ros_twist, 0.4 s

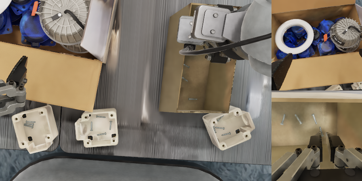R 386 -110 25, 10 6 -99, 99 1 10, 12. L 311 208 250, 57 -9 -81, -14 -99 1, 100. Camera 299 39 724, -5 -5 -100, 11 -99 4

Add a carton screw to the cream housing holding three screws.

right_twist: {linear: {x: 0.000, y: 0.000, z: 0.000}, angular: {x: 0.00, y: 0.00, z: 0.00}}
right_gripper: {position: 0.012}
left_twist: {linear: {x: 0.000, y: 0.000, z: 0.000}, angular: {x: 0.00, y: 0.00, z: 0.00}}
left_gripper: {position: 0.100}
